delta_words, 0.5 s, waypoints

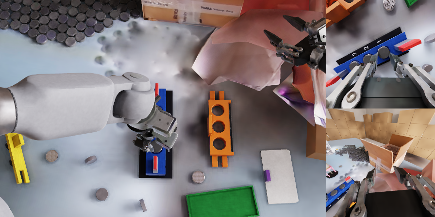R 258 677 448, -49 37 79, 80 -17 58, 55. L -23 947 238, 15 99 -8, -48 0 -88, 33. Camera 1002, 0 94 34, 100 0 0

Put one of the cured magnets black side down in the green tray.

R left 44 down 5 near 125 tipaway 25 ccw 21 tipright 5 close 1 L right 14 up 88 near 3 tipnear 7 ccw 2 tipright 6 close 33
